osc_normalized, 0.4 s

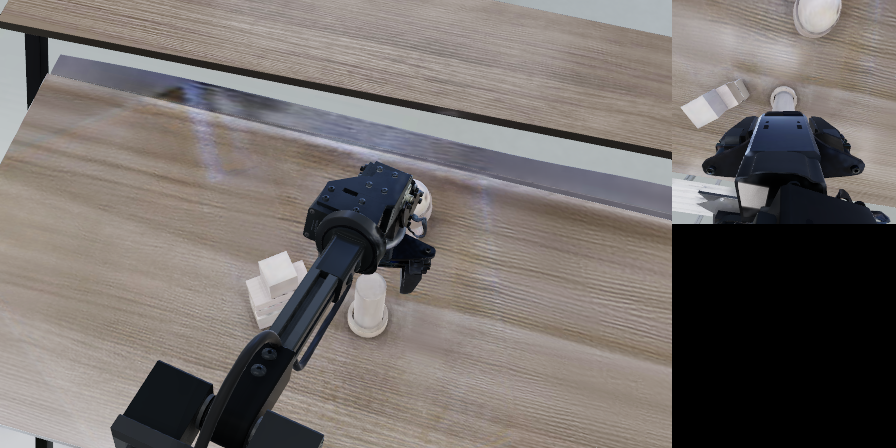R 314 -54 114, -1 1 -100, 18 -98 -1, 51. Camera -8 -99 852, 44 11 -89, 24 -97 0

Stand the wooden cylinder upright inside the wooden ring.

[-0.013, 0.003, 0.090, 0.005, 0.004, -0.020, -1.00]
